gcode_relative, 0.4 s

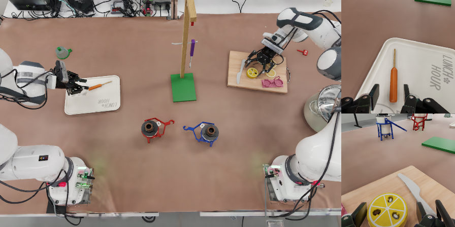R 544 -433 37, -61 60 -51, 70 72 1, 78. L 455 501 65, 27 -65 -71, -93 -38 0, 40. Camera -92 24 1045, 36 1 -93, 0 -100 -1

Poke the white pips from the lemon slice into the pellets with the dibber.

T1 G91 G1 X-0.2 Y-0.7 Z-0.3 A-0.1 B0.1 C-0.1 S78.1
T2 G91 G1 X0.0 Y0.0 Z0.0 A0.0 B0.0 C0.0 S40.0
